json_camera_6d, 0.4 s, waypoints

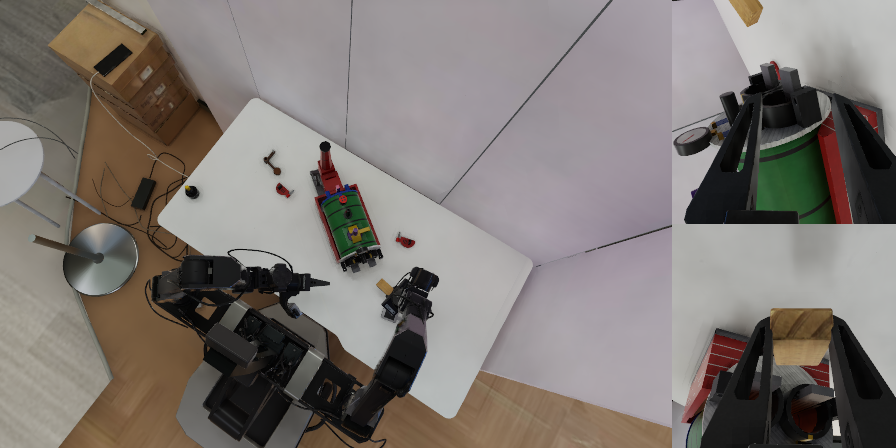R 174 216 1224, -18 0 98, -69 71 -13, 29. L -41 182 1199, 88 11 45, -47 15 87, 39. Camera 1323, 0 -26 -97
{"right": {"position": [0.174, 0.216, 1.224], "rotation": [0.700, 0.702, 0.126, -0.691, 0.712, -0.128], "gripper": 0.029}, "left": {"position": [-0.041, 0.182, 1.199], "rotation": [-0.032, 0.982, -0.185, -0.466, 0.149, 0.872], "gripper": 0.039}}

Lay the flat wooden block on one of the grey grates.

{"right": {"position": [0.140, 0.185, 1.226], "rotation": [0.305, 0.914, 0.266, -0.940, 0.334, -0.071], "gripper": 0.000}, "left": {"position": [-0.041, 0.182, 1.199], "rotation": [-0.033, 0.982, -0.185, -0.466, 0.149, 0.872], "gripper": 0.040}}
